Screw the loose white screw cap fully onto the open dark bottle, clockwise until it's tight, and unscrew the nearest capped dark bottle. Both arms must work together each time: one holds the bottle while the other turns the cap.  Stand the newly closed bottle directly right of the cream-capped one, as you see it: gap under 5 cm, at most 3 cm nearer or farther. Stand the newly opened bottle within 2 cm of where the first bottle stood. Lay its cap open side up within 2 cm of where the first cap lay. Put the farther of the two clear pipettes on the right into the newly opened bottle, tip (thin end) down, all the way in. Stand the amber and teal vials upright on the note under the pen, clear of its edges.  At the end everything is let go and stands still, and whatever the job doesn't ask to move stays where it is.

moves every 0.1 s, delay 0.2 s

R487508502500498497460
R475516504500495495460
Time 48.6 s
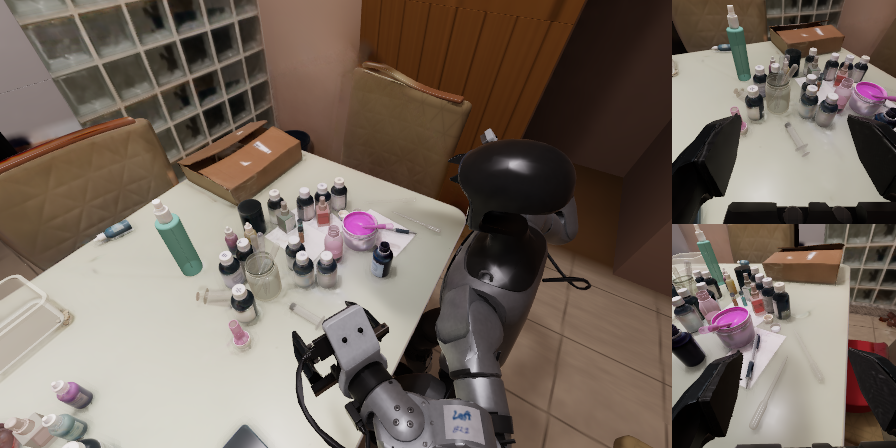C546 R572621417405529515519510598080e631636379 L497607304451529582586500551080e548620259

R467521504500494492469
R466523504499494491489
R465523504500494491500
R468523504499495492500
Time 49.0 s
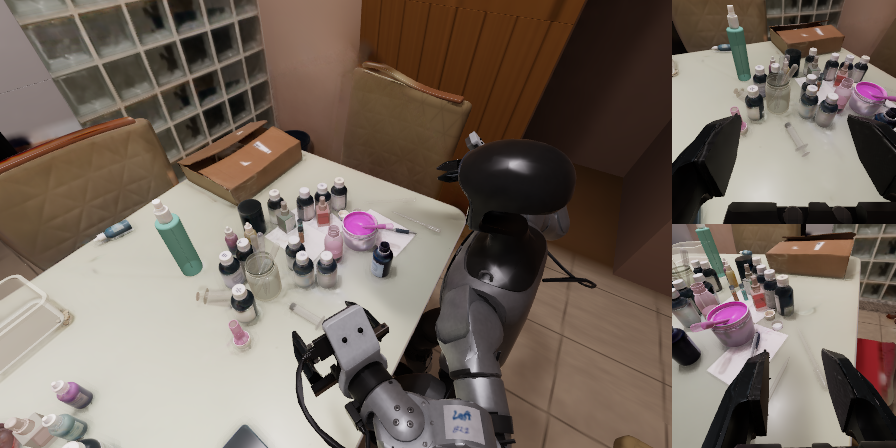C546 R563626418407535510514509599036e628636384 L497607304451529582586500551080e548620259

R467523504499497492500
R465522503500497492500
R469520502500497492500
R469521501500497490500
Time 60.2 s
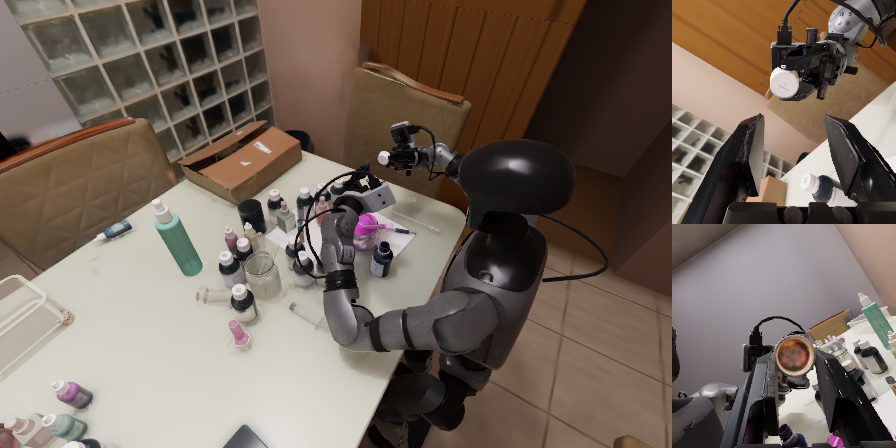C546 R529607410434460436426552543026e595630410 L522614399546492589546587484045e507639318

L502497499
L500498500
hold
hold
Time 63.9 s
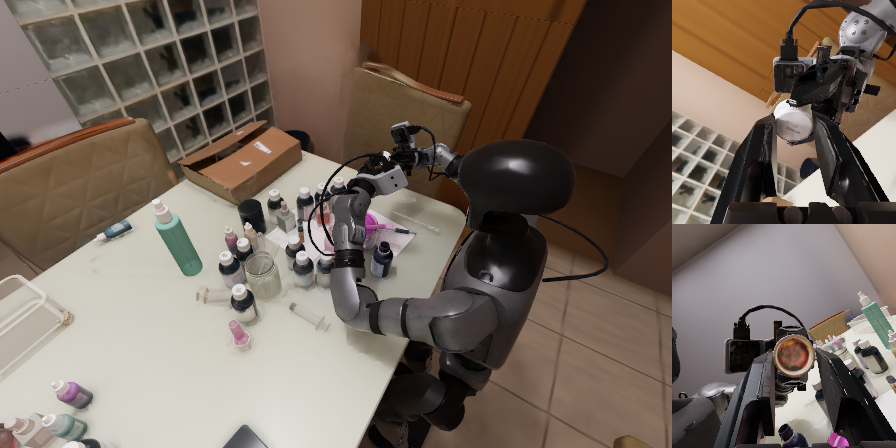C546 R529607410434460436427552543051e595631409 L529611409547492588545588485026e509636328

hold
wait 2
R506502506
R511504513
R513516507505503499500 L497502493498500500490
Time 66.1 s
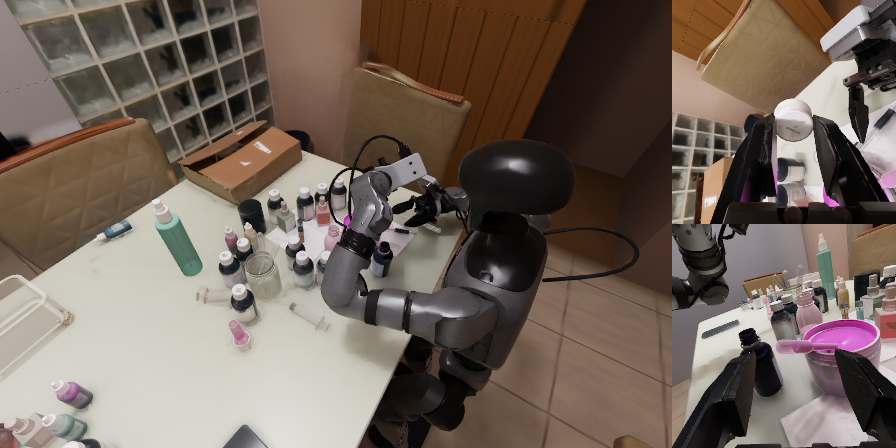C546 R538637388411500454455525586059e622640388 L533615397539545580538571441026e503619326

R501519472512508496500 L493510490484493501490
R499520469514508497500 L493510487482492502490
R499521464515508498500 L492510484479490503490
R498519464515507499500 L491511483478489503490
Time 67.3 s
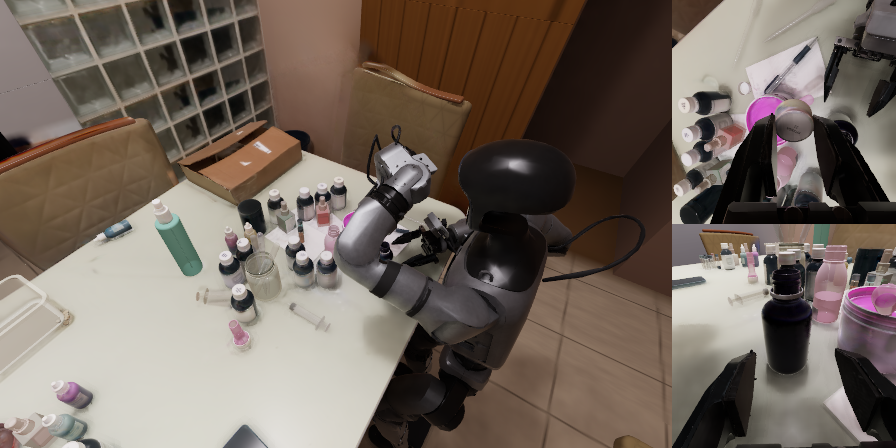C546 R537649370405517472472503596059e628642375 L531622379513592537549527417026e510593329

L490510481481487503490e514478497
L491509483484488502490
L491508486487489501490
L493505492492492500490
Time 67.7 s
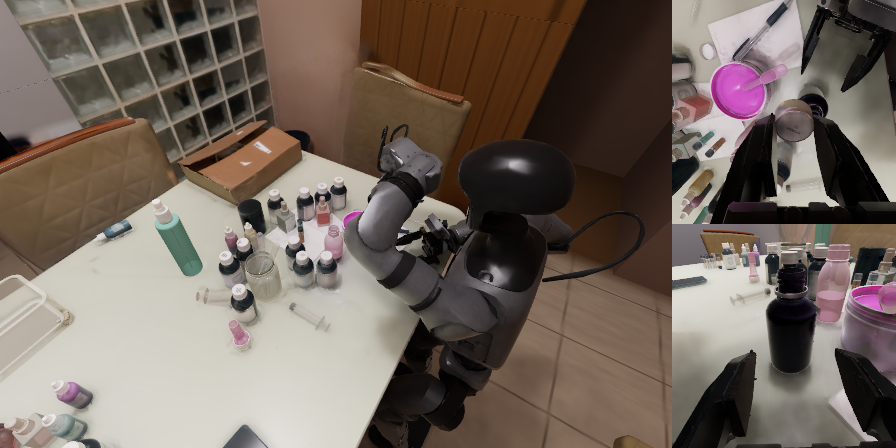C546 R538649369406517472472503596059e628641376 L530624372504598517557511419026e514586329

L493503495494493500490
Re501496507 L494502495495493500490e508490498
Re501495508 L494502494494493501490e510488497
L494502494493493500490
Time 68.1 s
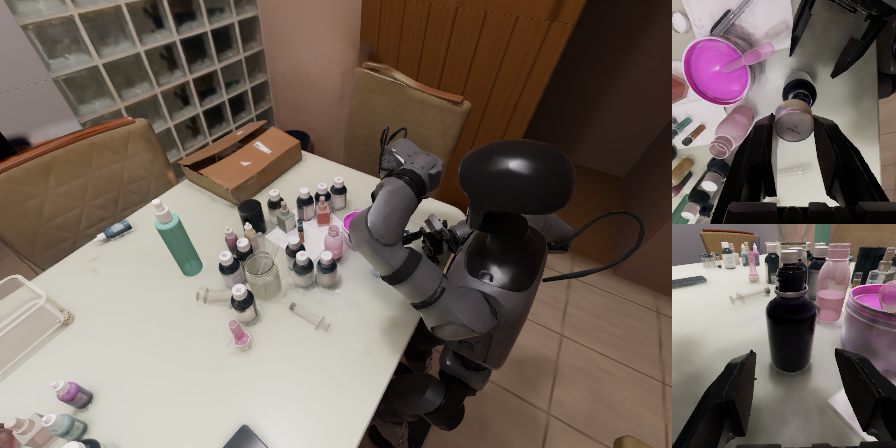C546 R538650369406518472472503596059e628641376 L529625369502600507562505421026e517584329

L493504494494492500490
L494502496495493500490
L495501498498495500490
L495500501499496500490e504496499
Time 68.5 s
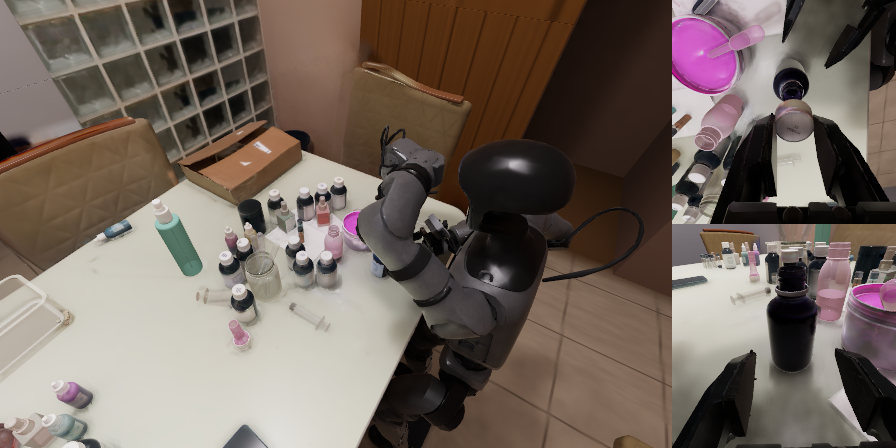C546 R538649369406517472472503596059e628640378 L529626366500600499565499424026e519581329

L495499502501497500490e503496498
L495499503501496499490
L495499503501497499490
L495499503501497499490
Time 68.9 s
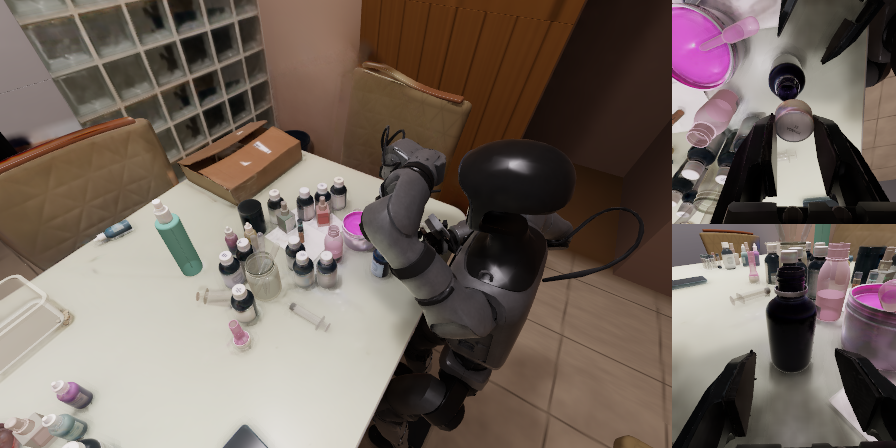C546 R538649369406517472472503596059e628640378 L529626365500600497566498425026e521580328

L496499502
L498499501
hold
hold
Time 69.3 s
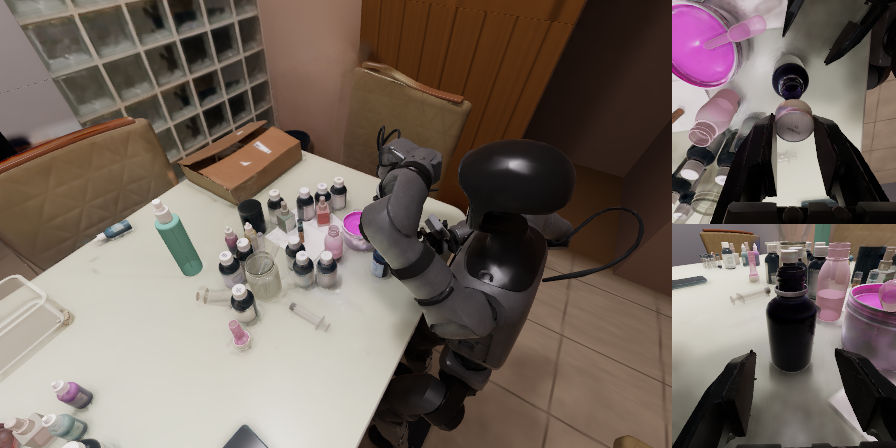C546 R538649369406517472472503596059e627641378 L528626366501600498568498426026e520580329

hold
R491500498 L500510498
R482501496 L501520497
R485503496 L503518496
R488504495 L504515497
R489504496 L503515498e498503502
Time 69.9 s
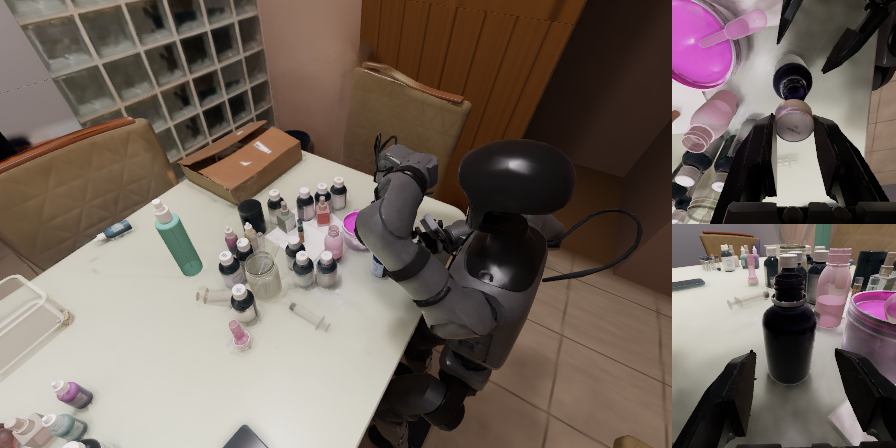C546 R533649368405516472472503596059e624644380 L527631365501600498568498426026e518582329

R488502496 L503517498e498503502
R489503496 L504511498
R490503497 L503505499
R491502498e490504507 L502502498
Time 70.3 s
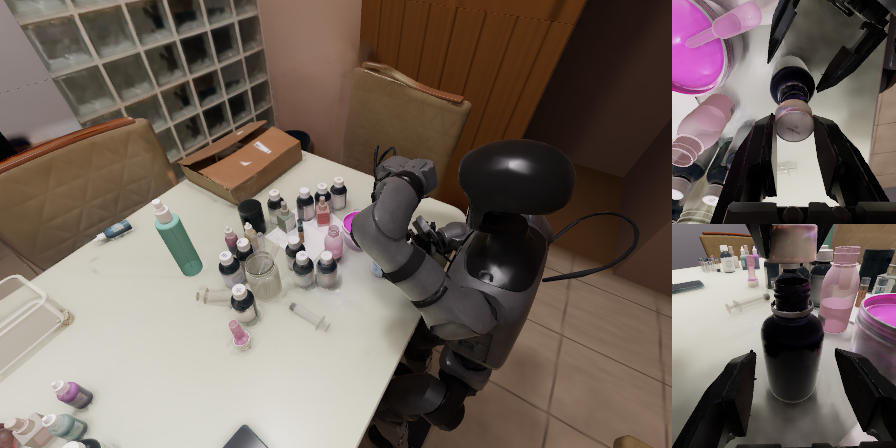C546 R529649367406516471472504596059e620647381 L527636365500600499568499427026e517584330

R495503500e495501507 L502502499
R495503499 L503502499e505494498
R494502498 L502501499e506492498
R492501498 L503501499
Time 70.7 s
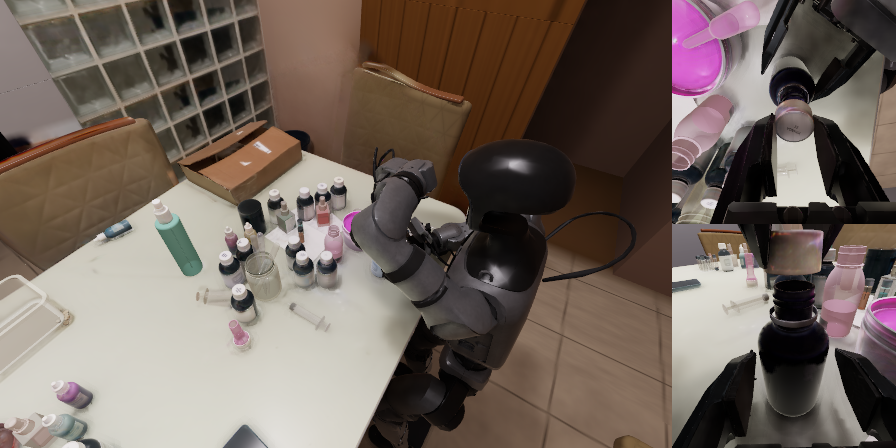C546 R527650366406517472472503596059e617649383 L527636365500600499568499427026e517583329

R493501498
R496501499
hold
hold
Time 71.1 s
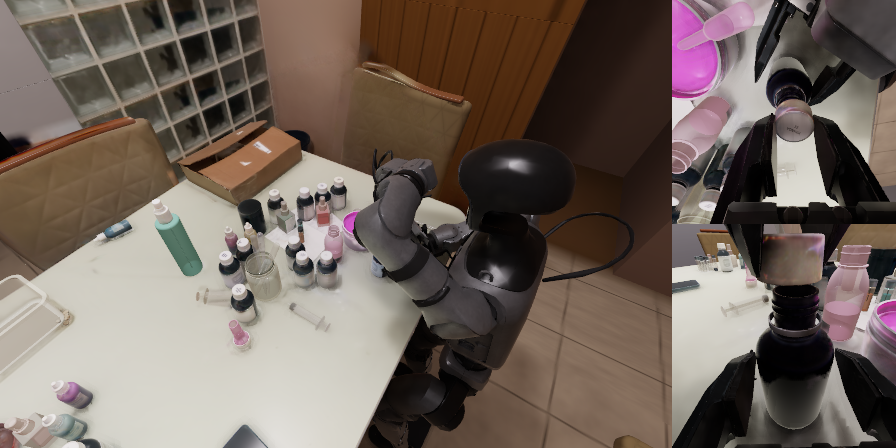C546 R525650366406517472472503596059e615650384 L528636365501600498568498426026e518582329

hold
hold
hold
hold
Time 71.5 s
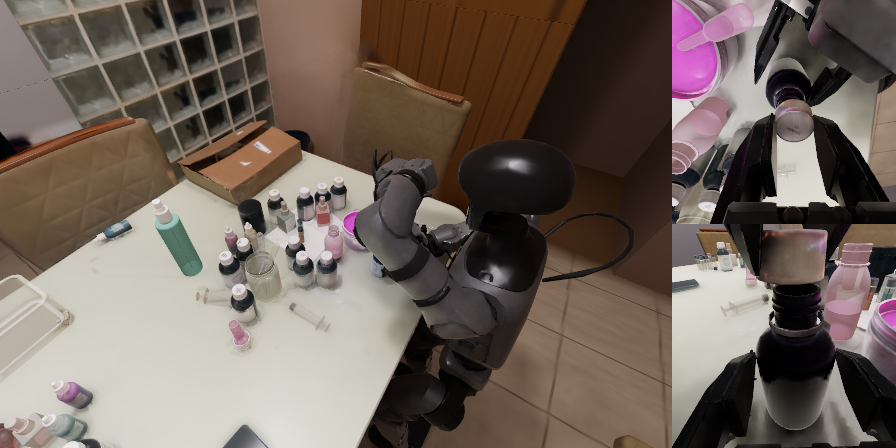C546 R525650366406518472472504596059e615650384 L528636365501600498568498426026e518582329

hold
R500499500500500501460
R500500499500500501460
R500500500500500501460
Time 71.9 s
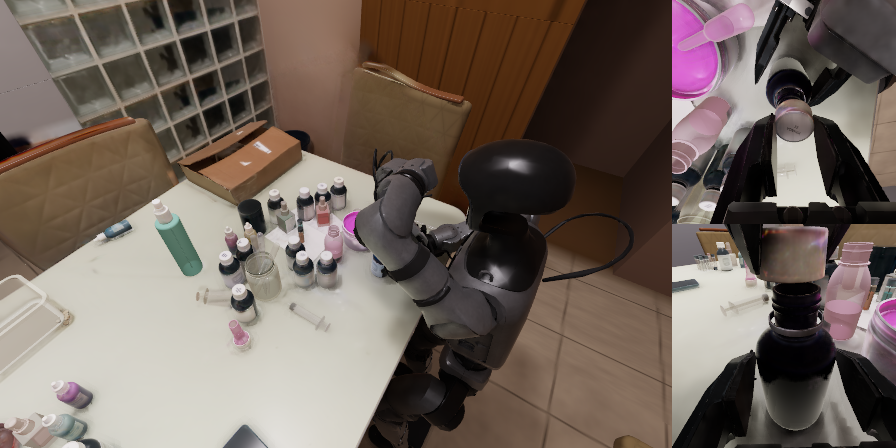C546 R525650365406518472472504596048e615650383 L528636365501600498568498426026e518582329

R500500500500501500460
R500500500500501500460
hold
hold
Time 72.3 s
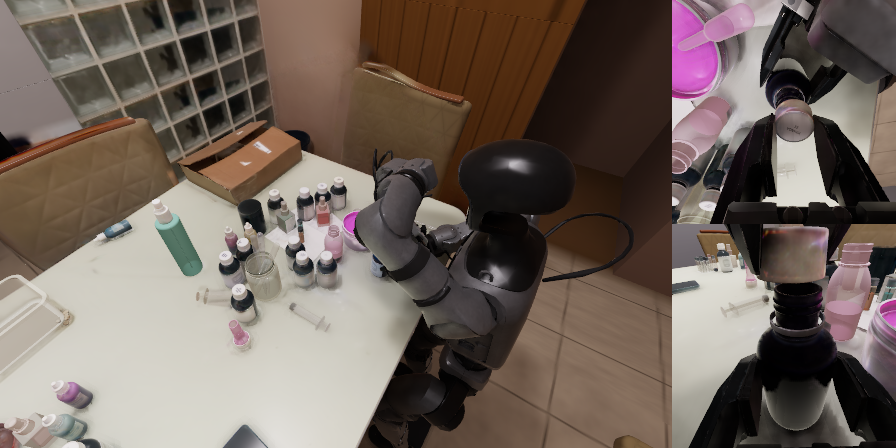C546 R524650365406517472472504596047e615650383 L528636365501600498568498426026e518582329

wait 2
L499501501
L499502503
L499506502
L499509502
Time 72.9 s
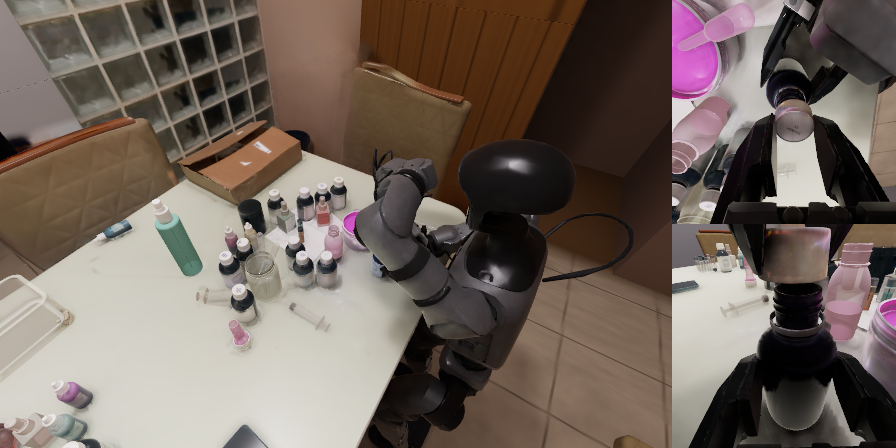C546 R525650365405517472473504596047e615650383 L528636365501600498568498426026e518582329

L499510500
L501509499e501500501
L500508500e502498500
L500508499500513500490
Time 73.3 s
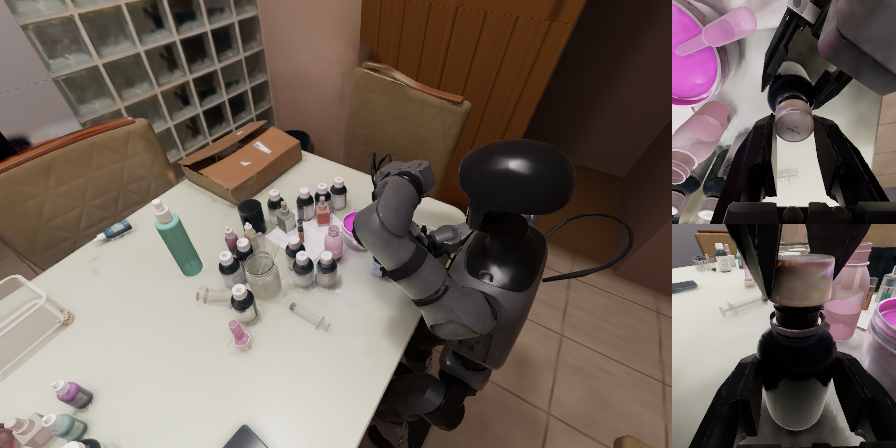C546 R524650365405517473473504596047e615650383 L528639366501600499568499427026e518583330

L499508499499526500490
L499508499499537500490
L499508499498539501490
L499508499499539501490
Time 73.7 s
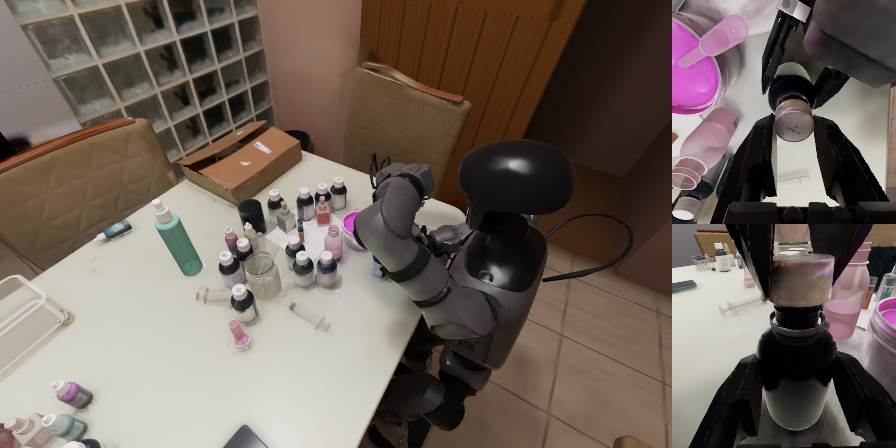C546 R524650366405517473473504596047e615650383 L527639366500600500550500413026e518582328

L499507500499539500490
L499506500499539500490e485515495
L499505500499539501490e485516497
L499504500500539501490
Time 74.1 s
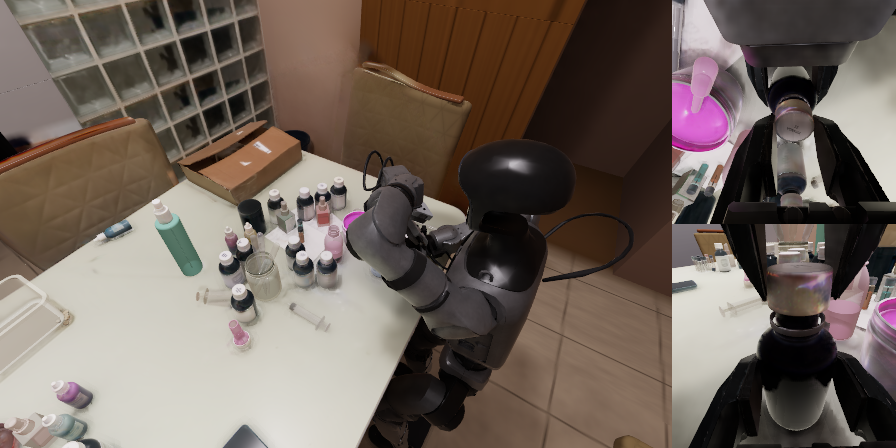C546 R524650366405517473473504596047e615650383 L527640366500600499507499400026e514584325

L499504500500539501490
L500505501500539500490
L500505500499538500490
L500505500499538500490
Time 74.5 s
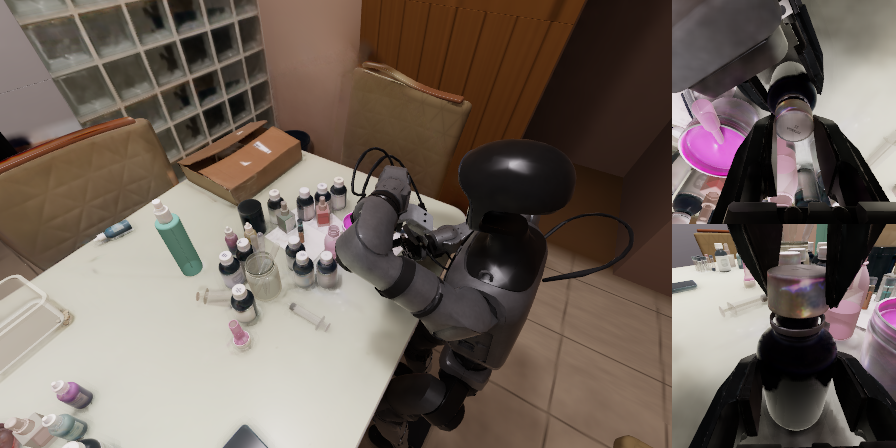C546 R524650366405517473473504596047e615650383 L526640367499600499461499408026e511588324

L500505500500538500490
L500504500500538500490
L500505500500538500490e501506510
L500505500499538500490e503505512
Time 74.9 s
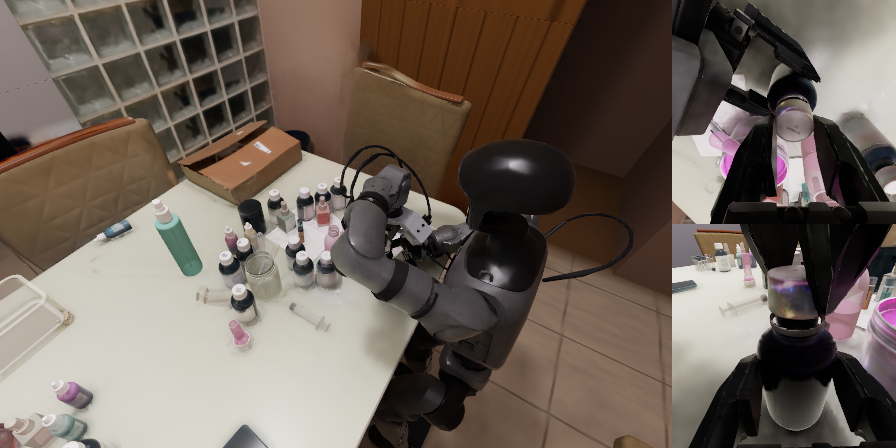C546 R524650366405517473473504596047e615650383 L526640368499600500425500434026e509591325

L500505500499537500490
L500505500499537499490
L500504500499537499490
L500503500500524499490
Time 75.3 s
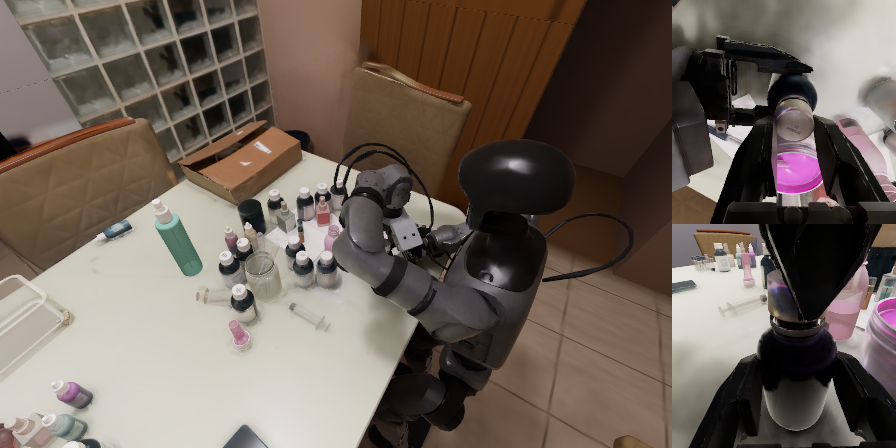C546 R524650366405517473473504596047e615650383 L527640368499600500404499474026e510593329

L500502500500511500490
L500502500
L500502500
L501502500
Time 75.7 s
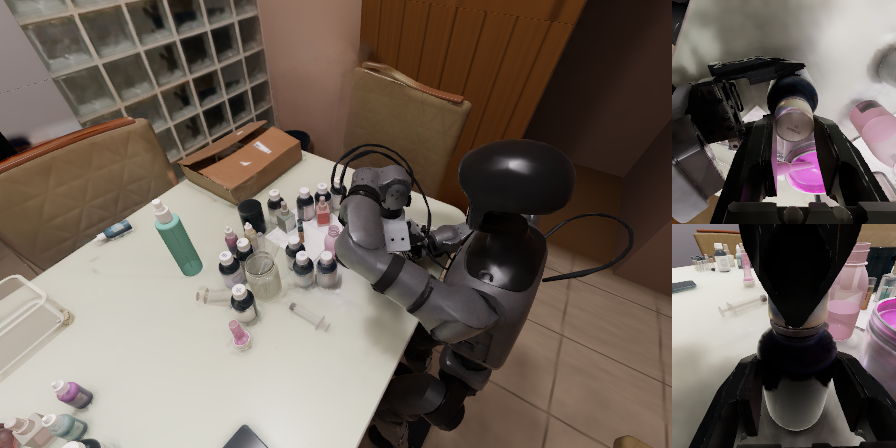C546 R524650366405517473473504596047e615650383 L527641369500600500400500495026e510596332

L501502500
L501502500
L501502500
L501502500
L501502500
L501502500
L501502500
L501502500
L501502499499500499515
L501502498500500499515
L501502498500476499513
R499502507501503499490 L502501499500453500500e501480481
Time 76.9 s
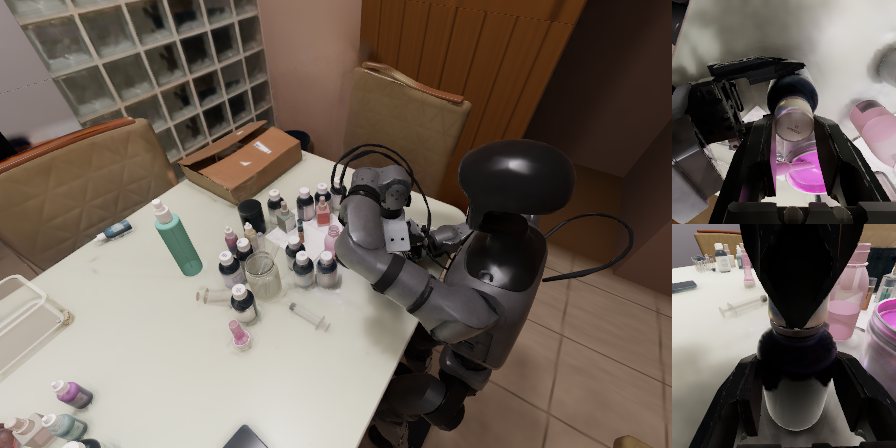C546 R525649364406516470470504595047e615650383 L527641369499600500400499494039e510594331

R499502506 L502500500500436500500e504475479
R499502504 L503503499499432498500
R499500502 L502505497499429497500
L501504498499429498500
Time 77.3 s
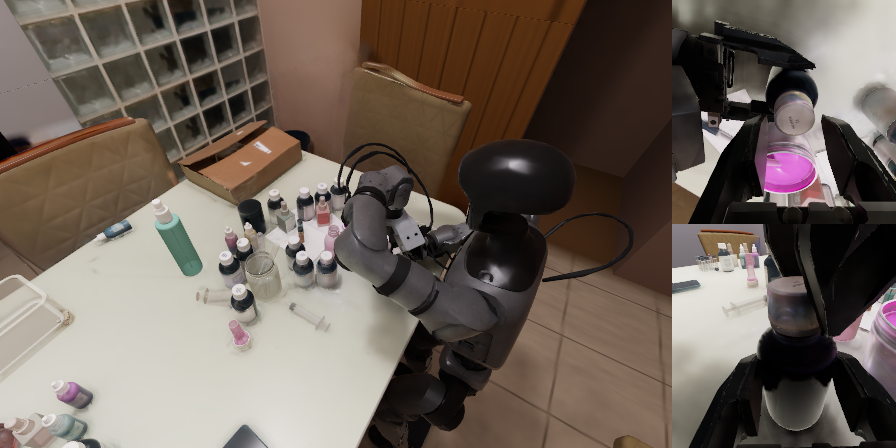C546 R525650365406517472472503596047e615650383 L526641368498600500422498437040e511589326

L500503497499429498500
L499503497499429499500e508494507
L500503496499453499500e503500506
L500501498500476499500
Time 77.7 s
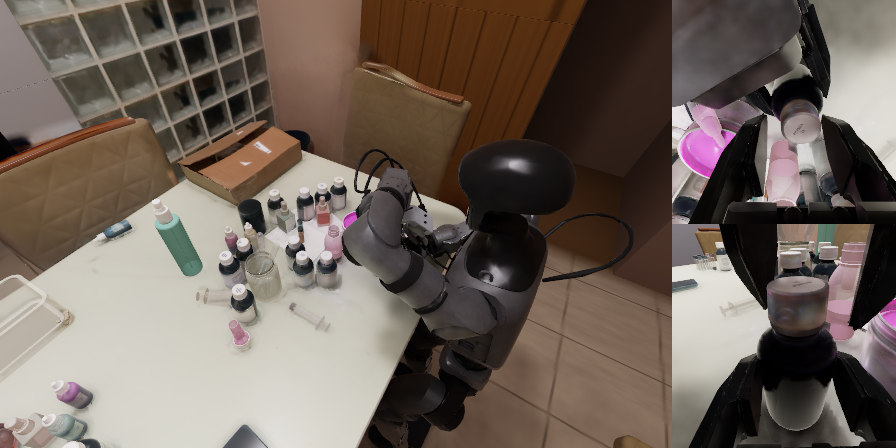C546 R525650365406518472473504596047e614650383 L527642367499600499494499400040e514584325

L501499499501494499500
hold
hold
hold
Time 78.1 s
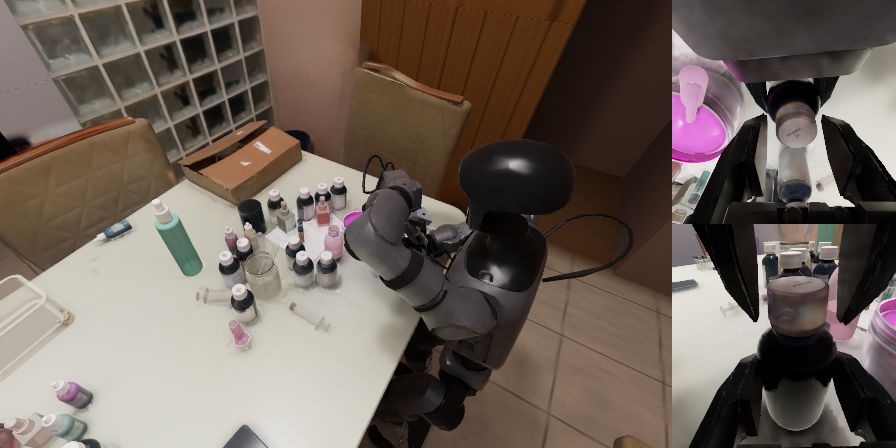C546 R525650365406518472473504596047e614650383 L527642366499600498514498401040e515584326

hold
hold
hold
L500500500500500500460
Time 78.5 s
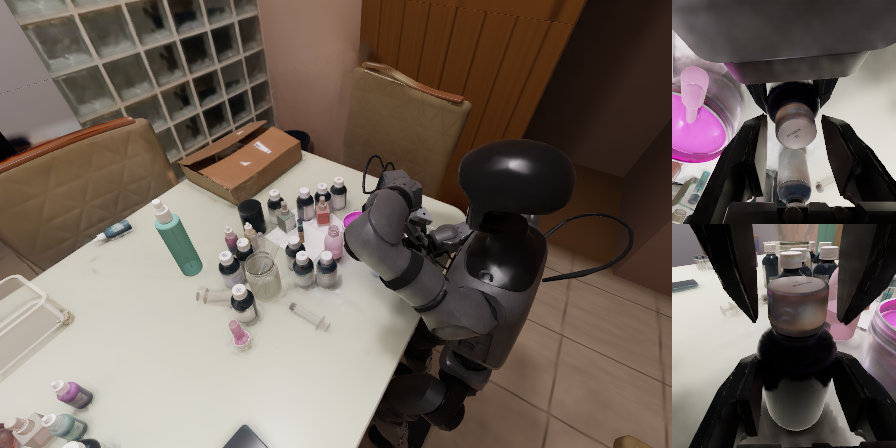C546 R525650365406518472472504596047e614650383 L527642366500600499514499401040e515584326

L499500499500500500460
L499500499500500500474
L500500499500500500474
L500500499499514500474
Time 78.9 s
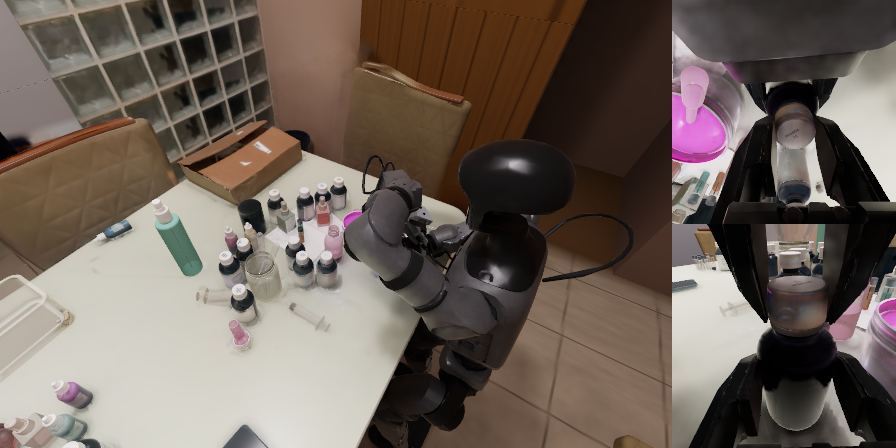C546 R524650365405518473473504596047e614650383 L527642366500600499514499401027e514584326

L500500500499527500490
L499500500500538501490
L498500500501540502490
L499500500501541502490
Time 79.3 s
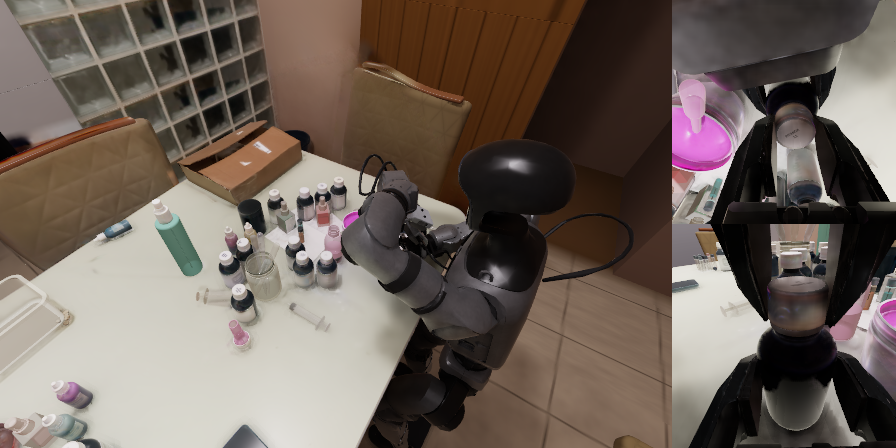C546 R525650365406518472472504596047e614650383 L527642366501600499492499400027e513586325

L499499501500541501490
L499499501500541501490
L499499500500541501490
L500499500501541501490
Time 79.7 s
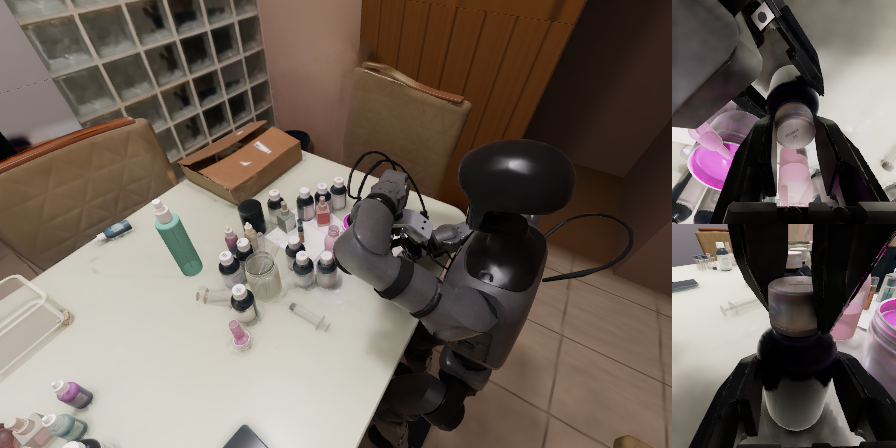C546 R524650366405518473473504596047e614650383 L527642367501600499447500415027e510589324

L500499500501542501490
L500499500501542501490
R501500497 L500499498500544502490
R501500497 L500499498500543502490
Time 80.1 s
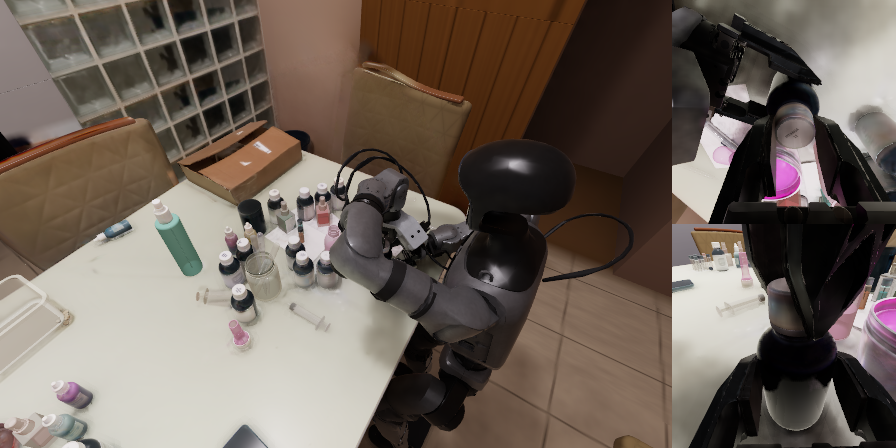C546 R524650366405518474474503597047e614650383 L526642368501600500415501447028e509593327

L501499499500543501490e507502515
L501499499500530501490e506499510
L500499497500517501490
L500499498500506501490
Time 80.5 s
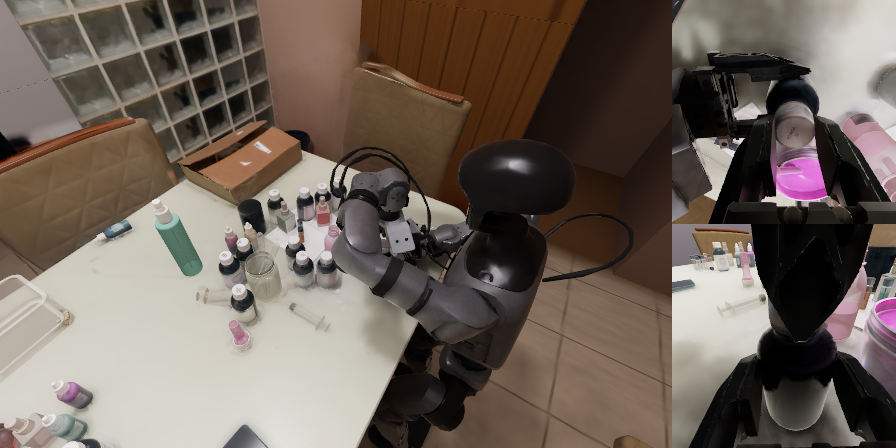C546 R524650366405518473474503596047e614650383 L527642369500600500401500483027e509596330

L500499499500503501490
L501499499
hold
hold
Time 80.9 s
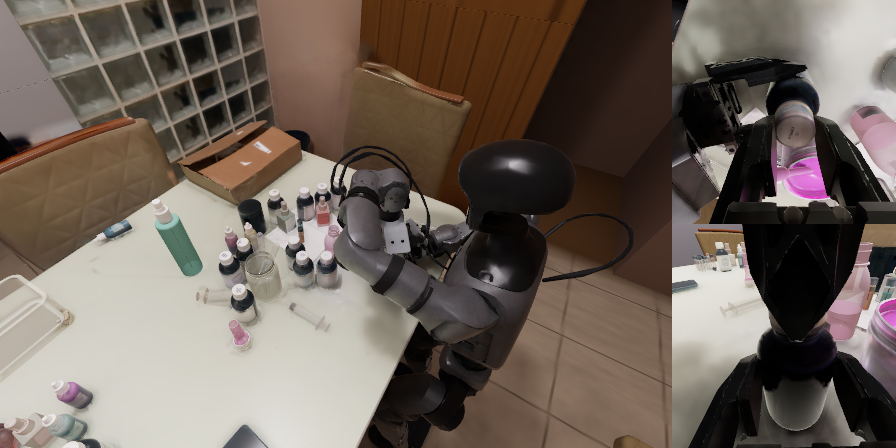C546 R525650365406518472473504596048e614650383 L527642368501600500400501492027e510596331

L501500499500502501514
L500500499500501501514
L500500500500500500512
R499502504
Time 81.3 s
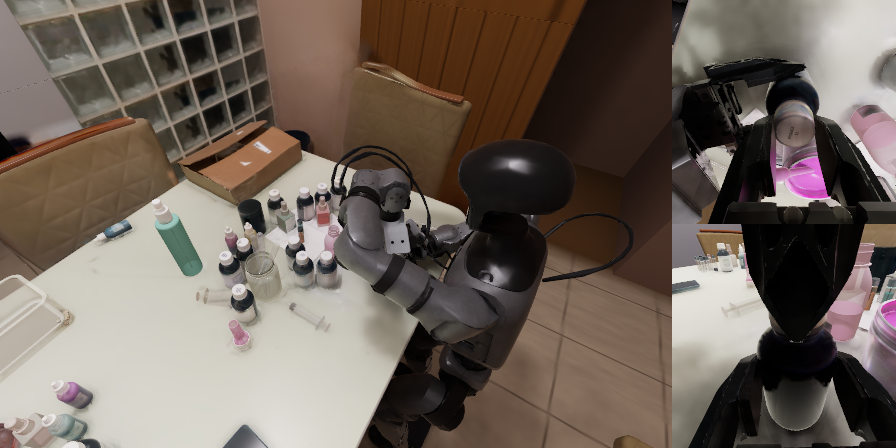C546 R525649364406517471471504596048e615650383 L527642368499600500400499495038e510595331

R499502504
R500502503
R500501503
L501492500500493499500
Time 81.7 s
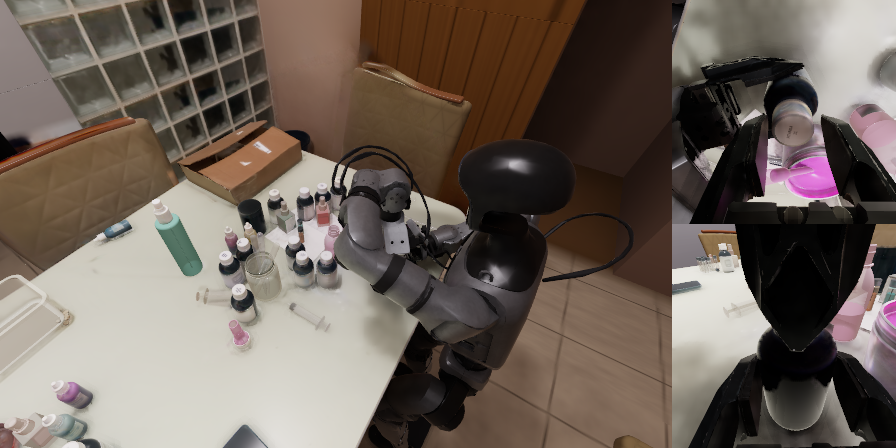C546 R525650365406517472472504596048e615650383 L527642368499600500400499494039e510595331

L501484500500485499500
R499493497 L498480499499480500500
R498486494 L495481497499478499500
R512484498 L486484495499478499500e507480487
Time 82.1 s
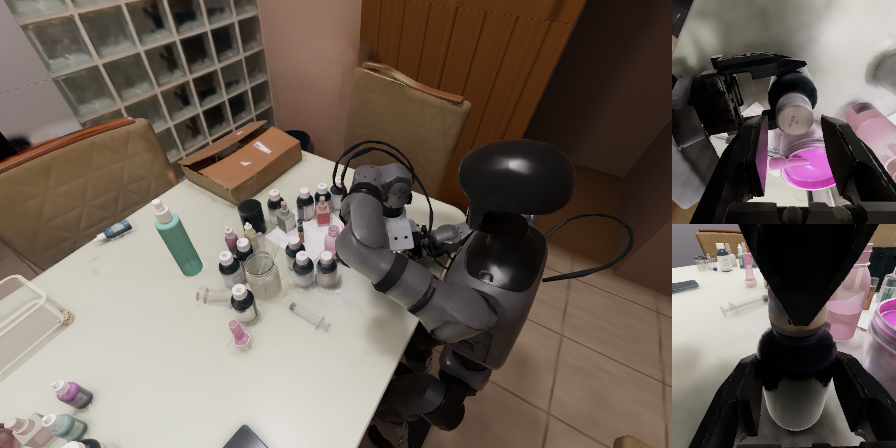C546 R525650365405517473473504596048e615650383 L527638369499600501401499485039e511592330

R527487504 L478487494499477499500e506483486
R524492506e528475504 L482494495498484499500
R521486511499498504490e526471504 L481498495498485498500
R524485515499498505490 L478498495499485499500
